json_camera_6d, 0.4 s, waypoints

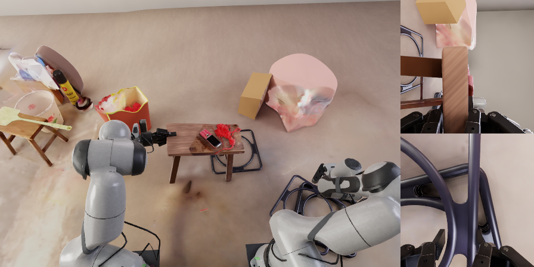R 685 337 1321, 2 57 82, 63 -64 43, 47. L -140 12 1241, 97 -13 19, 8 -58 -81, 29. Camera 1365, 0 -56 -83
{"right": {"position": [0.685, 0.337, 1.321], "rotation": [-0.774, -0.509, 0.376, 0.633, -0.642, 0.434], "gripper": 0.047}, "left": {"position": [-0.140, 0.012, 1.241], "rotation": [-0.213, -0.808, 0.550, 0.082, -0.575, -0.814], "gripper": 0.029}}

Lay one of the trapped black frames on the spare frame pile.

{"right": {"position": [0.742, 0.339, 1.333], "rotation": [-0.879, -0.394, 0.267, 0.476, -0.725, 0.497], "gripper": 0.006}, "left": {"position": [-0.140, 0.012, 1.241], "rotation": [-0.212, -0.808, 0.550, 0.081, -0.575, -0.814], "gripper": 0.000}}
